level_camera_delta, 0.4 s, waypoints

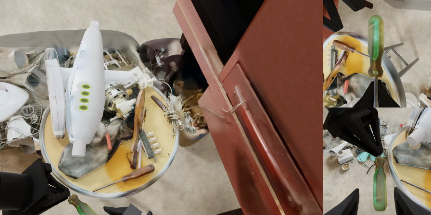R -24 499 32, -79 43 44, 55 17 82, 44. L -104 513 83, 60 79 11, -67 57 -48, 5. Camera 600, 16 85 51, 98 -19 0

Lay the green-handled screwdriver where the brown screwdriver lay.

R493503505501500500497 L500501499500500500495
